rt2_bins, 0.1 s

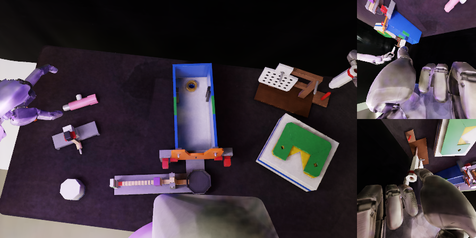R 574 -385 283, 25 -5 -97, -96 -15 -24, 27, tips -55 -77 196, -50 -109 196, -28 -77 100, -9 -79 93, 9 -87 83. L 445 392 286, 34 -51 -79, 94 22 26, 95, tips -66 44 197, -67 156 197, -23 75 103, -3 77 97, 16 85 87. Camera 180 48 1045, 29 2 -96, 8 -100 0

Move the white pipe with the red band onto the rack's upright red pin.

0 133 117 113 124 130 118 216 128 128 128 128 128 128 128 128 128 128 128 128 128 128 128 128 128 128 128 128 128 0 128 128 128 128 128 128 128 128 128 128 128 128 128 128 128
